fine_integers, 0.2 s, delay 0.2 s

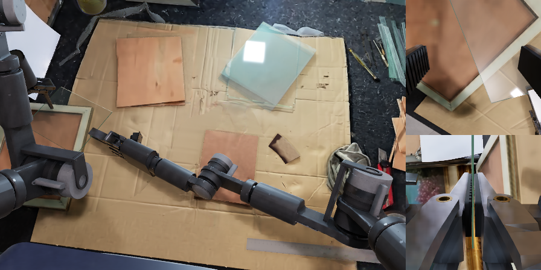R 446 292 75, 38 91 -17, -7 -16 -98, 2. L 445 428 150, -7 2 -100, 69 -72 -6, 74. Camera 49 -49 975, 43 6 -90, 14 -99 0
44551,29186,7547,-17183,3533,-2852,187,44546,42755,14986,-28788,-11502,846,7439

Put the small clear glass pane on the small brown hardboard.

44753,28559,7462,-17186,3337,-2881,0,44558,42757,15007,-28789,-11479,854,7439
